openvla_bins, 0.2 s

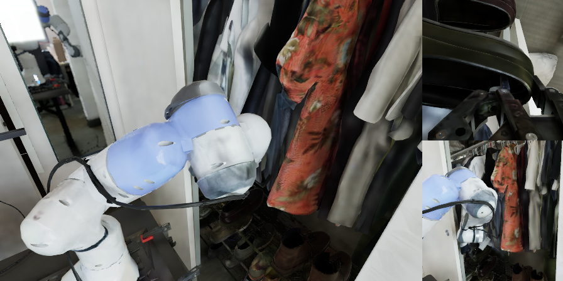R 23 212 1078, -15 70 70, -64 47 -60, 27. Camera 737, 0 -84 -54

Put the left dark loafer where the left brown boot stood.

118 125 144 129 127 129 1
